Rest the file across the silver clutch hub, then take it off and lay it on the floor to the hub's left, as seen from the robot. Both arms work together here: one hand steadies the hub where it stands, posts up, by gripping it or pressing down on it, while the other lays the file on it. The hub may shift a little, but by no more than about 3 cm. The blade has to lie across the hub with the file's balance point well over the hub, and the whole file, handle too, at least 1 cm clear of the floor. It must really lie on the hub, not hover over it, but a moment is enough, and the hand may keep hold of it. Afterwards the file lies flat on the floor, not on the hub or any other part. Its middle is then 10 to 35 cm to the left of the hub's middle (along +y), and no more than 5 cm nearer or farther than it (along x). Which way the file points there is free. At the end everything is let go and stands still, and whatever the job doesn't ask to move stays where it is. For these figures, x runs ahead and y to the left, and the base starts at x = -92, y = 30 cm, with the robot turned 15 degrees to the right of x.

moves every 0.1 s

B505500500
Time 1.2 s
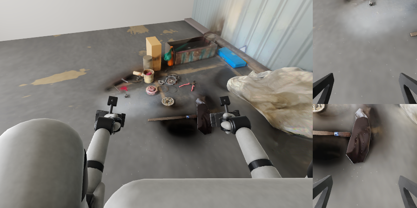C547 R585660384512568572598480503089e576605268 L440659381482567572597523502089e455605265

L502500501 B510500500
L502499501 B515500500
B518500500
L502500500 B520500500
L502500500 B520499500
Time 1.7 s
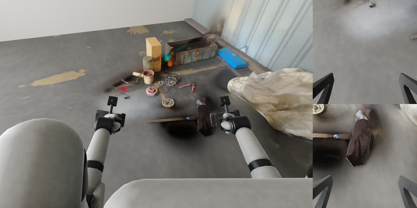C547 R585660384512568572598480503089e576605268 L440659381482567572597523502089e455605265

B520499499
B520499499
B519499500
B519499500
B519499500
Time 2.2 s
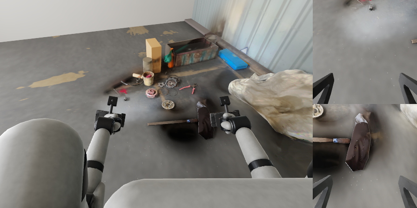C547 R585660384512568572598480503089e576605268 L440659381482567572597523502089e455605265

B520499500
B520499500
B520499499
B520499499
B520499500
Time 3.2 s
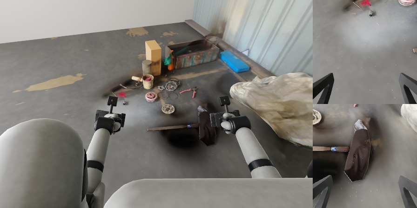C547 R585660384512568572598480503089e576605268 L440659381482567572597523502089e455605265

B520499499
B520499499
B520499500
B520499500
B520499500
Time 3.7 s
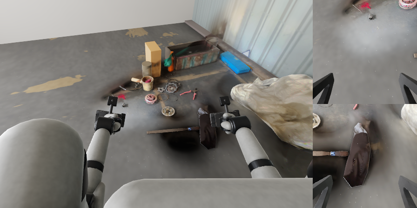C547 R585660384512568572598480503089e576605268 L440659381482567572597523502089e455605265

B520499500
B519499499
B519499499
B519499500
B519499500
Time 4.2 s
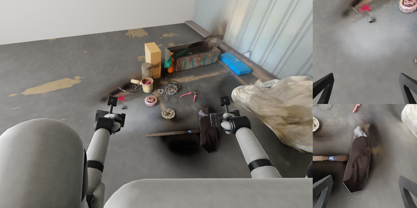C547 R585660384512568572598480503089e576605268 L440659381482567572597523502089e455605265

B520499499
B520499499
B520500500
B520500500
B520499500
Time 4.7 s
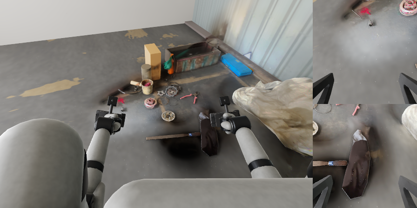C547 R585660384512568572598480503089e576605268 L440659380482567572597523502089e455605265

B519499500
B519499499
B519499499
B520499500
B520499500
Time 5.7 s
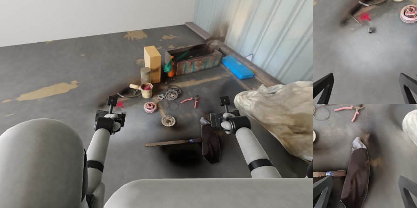C547 R585660384512568572598480503089e576605268 L440659380482567572597523502089e455605265

B519499499
B519499500
B519499500
B520499500
B520499499
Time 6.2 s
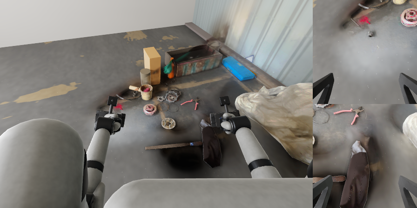C547 R585660384512568572598480503089e576605268 L440659380482567572597523502089e455605265

B520499499
B520499500
B520499500
B520499499
B519499499
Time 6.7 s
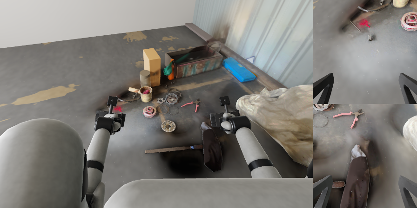C547 R585660384512568572598480503089e576605268 L440659380482567572597523502089e455605265

B519499500
B519499500
B520499499
B520499499
B520499500
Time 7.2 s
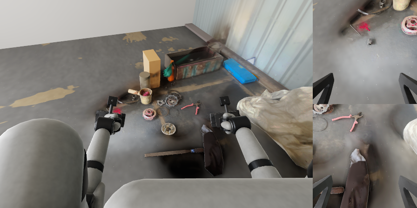C547 R585660384512568572598480503089e576605268 L440659380482567572597523502089e455605265

B520499500
B520499499
B520499499
B520499500
B519499500
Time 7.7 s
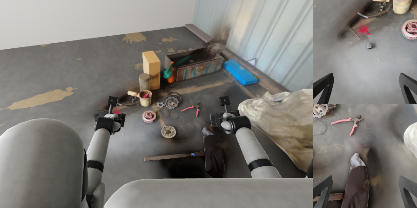C547 R585660384512568572598480503089e576605268 L440659380482567572597523502089e455605265

B519499500
B519500500
B519500499
B520499499
B520499500
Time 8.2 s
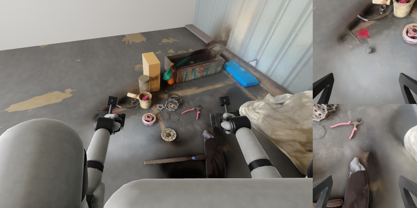C547 R585660384512568572598480503089e576605268 L440659380482567572597523502089e455605265

B520499500
B520499499
B520499499
B520499500
B519499500
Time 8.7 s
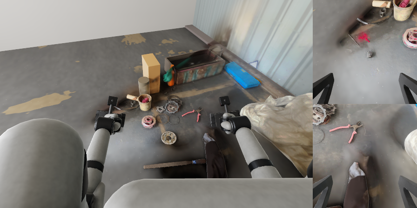C547 R585660384512568572598480503089e576605268 L440659380482567572597523502089e455605265

B519499499
B519499499
B519499499
B520499500
B520499500
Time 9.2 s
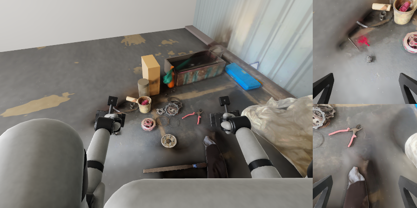C547 R585660384512568572598480503089e576605268 L440659380482567572597523502089e455605265

B520499500
B520499499
B520499499
B520499500
B520499500
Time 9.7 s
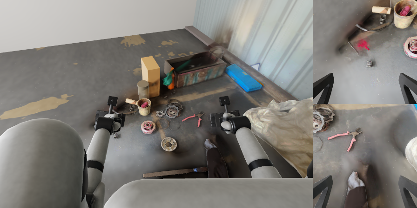C547 R585660384512568572598480503089e576605268 L440659380482567572597523502089e455605265

B519499499
B519499499
B519499500
B519499500
B520499499
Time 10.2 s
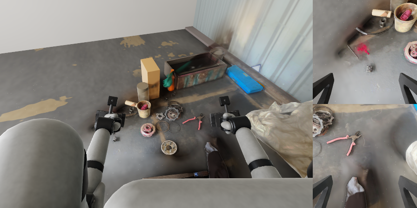C547 R585660384512568572598480503089e576605268 L440659380482567572597523502089e455605265

B520499500
B520499500
B520499499
B519499499
B519499500
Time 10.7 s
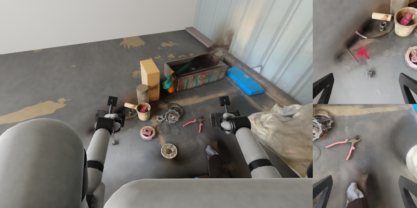C547 R585660384512568572598480503089e576605268 L440659380482567572597523502089e455605265

B519500500
B520500499
B520499499
B515499500
B510499500
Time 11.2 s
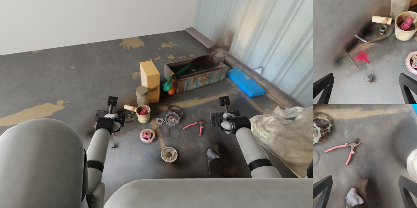C547 R585660384512568572598480503089e576605268 L440659380482567572597523502089e455605264

B505499500
hold
hold
hold
R498504496499497500461 L501501499500500500460
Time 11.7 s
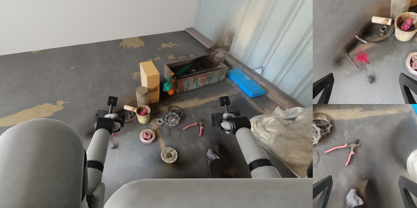C547 R585660384512568572598480503089e576605268 L440659380482567572597523502089e455605265

R496508493499494500461 L502503499500501500460
R490517485498488500475 L504506497500502499460
R485525479497483500500 L506507496500502499473
R490519484498489500500 L505507496500502499489
R493517484498489499500 L507509495500503498500
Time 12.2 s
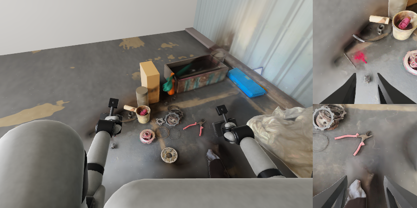C547 R581669376499572570596480522049e582605262 L442661379484567573598522501027e456606263

R488519483498485500500 L509511494500504498500e505504493
R491516485498487500500 L508511493499503499500e506504494
R493520481497488499500 L511515491499503498500
R488524479498484499500 L513515492500505497500
R490519483498487500500 L509512494500504498500
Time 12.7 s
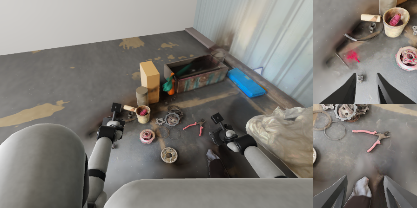C547 R575677368482574565588481544049e587603259 L446667376491567574598519495027e457607260

R492522480497488500500 L512519488499504498500
R488522480497484500500 L514522487499506498500
R490518484498488500500 L512519489499505498500
R492518484498488499500 L510519488499505498500
R488520482498484499500 L514519488500506498500
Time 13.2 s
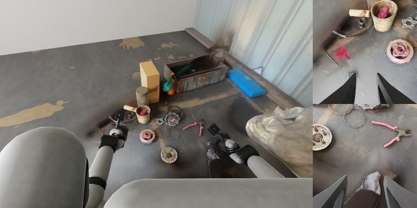C547 R571687360469576557576483563049e590602258 L452675372499567574598515487027e457608257

R490518483497487500500 L511517489499505498500
R491518483497487500500 L512521487498505498500
R488521481498484500500 L513521488500506498500
R490516485498488500500 L512516490500505498500
R491517484497488500500 L512519488499505498500
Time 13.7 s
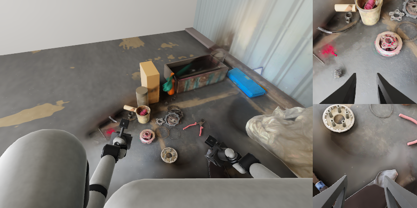C547 R568697350459580545560487579049e590601260 L458684367508567574597511479027e458609255

R483519482498483501500 L514520488499506497500
R488516485498487500500 L512516490499505498500
R488517485498488500500 L512515491500505498500
R484521481497484501500 L516519490500506497500
R487516486498488501500 L513517490499505498500
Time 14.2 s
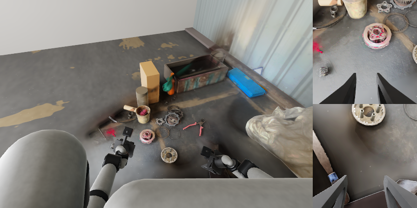C547 R562707340450582529539491592049e585601267 L464694360516568571596507471027e458609255

R487515487498488501500 L514515492500505498500
R489514490499486500500 L516517491500506497500
R488511490498489501500 L512514492499504498500
R482504496499494503500e478506506 L507505498
R479511490499490503500 L508505499501503499500
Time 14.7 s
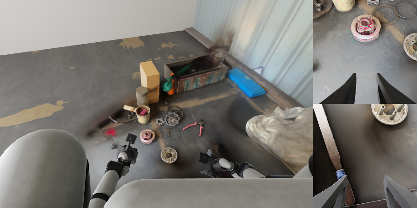C547 R559712336446582519523493597049e575602275 L469699356522568570594504466027e460610255

R482521479497485502500 L513511496501505498500
R488521481497487501500 L511513495501505498500
R491521483498489500500 L507519489499503498500
R492518485498489500500 L506515491499503498500
R492517486498489500500 L508511495499503498500
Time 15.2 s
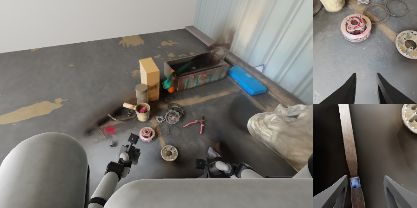C547 R553713328443582504504498600049e574602275 L473696354529566569592502460027e458609251

R494513490499491500500 L505509497
R495510492499493501500 L504508496
R496508493499494501500 L504507496500502499500
R497508492499494500500 L504506497
R495507494499495501500e498508500 L504504498
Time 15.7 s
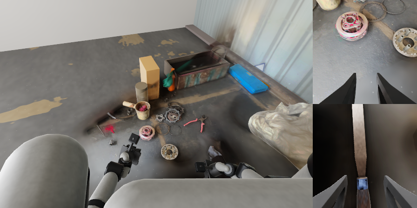C547 R553713324444583498495499600049e574602275 L474695353530566568591501458027e457610250

R492507494499495501500 L504506497
R495505496500496501500 L503504498
R495503497500497501500 L502503499500501499500
R497505495499496500500 L503504498
R497504496499497500500 L502503499
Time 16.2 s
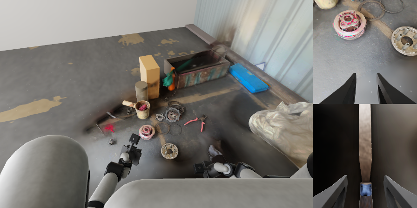C547 R551713322444583494490500599049e573602275 L475694352531566568591501458027e457610249

R497502498 L502502498
R498500498 L502500500
R498500498 L502500500
R498500499 L502500500
L502500500
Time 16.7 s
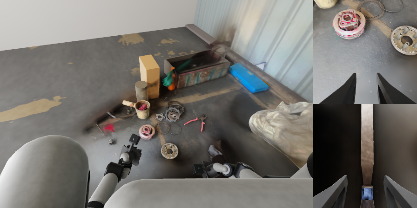C547 R550713321443582493488501599049e574602275 L475694352531566568591501458027e457610248

hold
hold
hold
hold
hold
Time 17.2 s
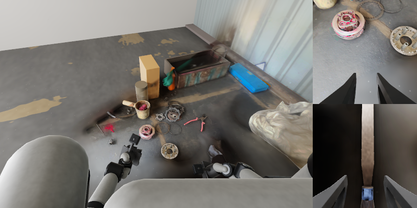C547 R550713321443582493488501599049e574603275 L476694352532566568590500457027e456610248

R496505501
R492509501
R486514501 L500503499
R483516501 L500505498
R484515500 L499504498
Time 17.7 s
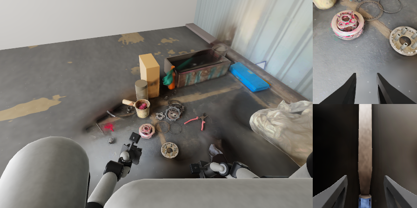C547 R546714322443582493488501599049e572603275 L476691352532566568590500457027e455609246

R488514499
R491512500
R491510500 L500498501
R493509500
R493507500
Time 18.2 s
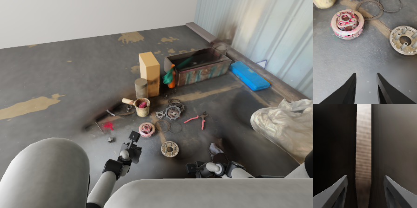C547 R543715323444583493488501599049e570603275 L476688352532566568590500457027e454609245

R495508499
R493508497
R493507497
R493506497
R495504497
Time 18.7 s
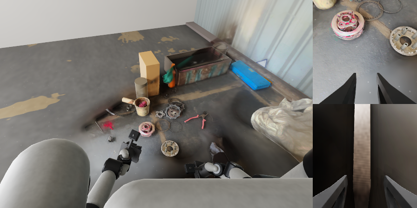C547 R542715323444583493488501599049e568604276 L476686352532566568590500457027e453609244

R496502497
R497502497
R498502497
R497502497e504502498
R497501497e504502498
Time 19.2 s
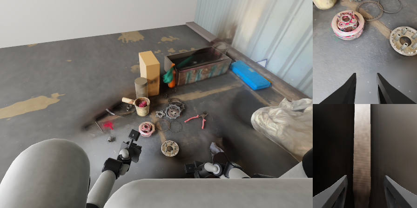C547 R541716323444583493488500599049e567604276 L476686352532566568590500457027e453609244

R498501498e505502498
R500502498e505501498
Re506501498
Re506501498
Re506501498
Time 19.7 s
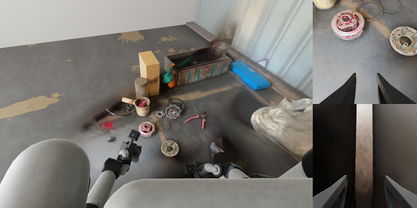C547 R541716322444582493488500599049e566604276 L476686352532566568590500457027e453609244

Re506501498
Re506501498
R500503500
R500505499
R500506499
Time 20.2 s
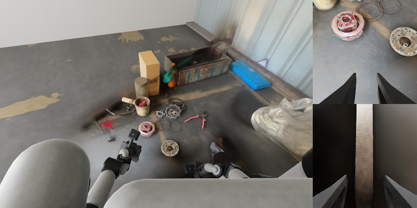C547 R541716322444582493488500599049e566604276 L476685352532566568590500457027e453609244

R500505499 L499502499
R500503499500501501460
R500502500501501501460
R500501500501501500465
R500501501500500500478
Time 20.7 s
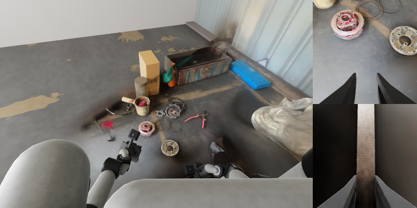C547 R541716321443582493488500599023e566604275 L476685352532566568590500457027e453609243

R500501500500500500478
R500501501500500500478
R500498502500502500490
R500495503
R495489506500505501490
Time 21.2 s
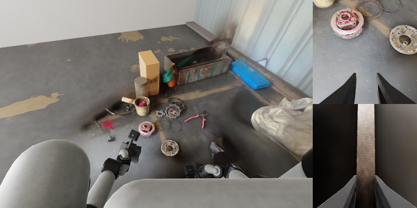C547 R540716320443582493490501599023e567603277 L476686351532566567590500457027e453609243

R498487507501506501490 L501498502
R503479514501507499490 L501498502
R504470528503511499490
R501463531503512500490
R497470536503510501490
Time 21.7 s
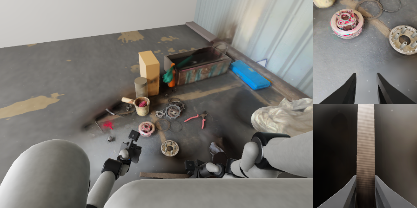C547 R539707324442581502505502600023e569587296 L476686351532566568590500457027e453609243

R496478540502507501490
R498489542501505500490 L504501501
R500494544 L509503501
R499496535 L509503500
R497498530501502501490 L518507500
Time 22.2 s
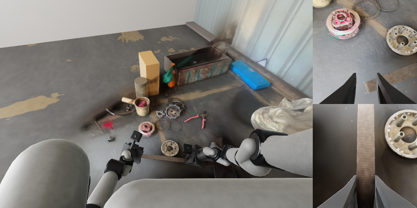C547 R539703342442581506511500599023e567587296 L479688352532566568590500457027e455610244

R498499532 L526512500
R498499532 L532513499
R496498529500502501490 L531512500500499499500
R497500533 L529516500
R499499538501503500490 L532518499500498500500
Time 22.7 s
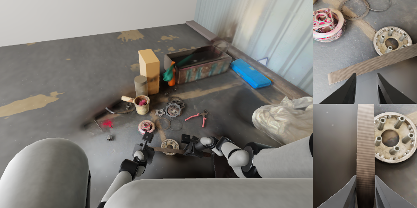C547 R537699354442581506512502599023e563593291 L493689352532566568590500457027e461611246

R500498531502503500490 L522513499
R498499521 L517513498
R498500517e502508507 L516513497
R498502514e504505511 L517513497
R501498518 L518511498
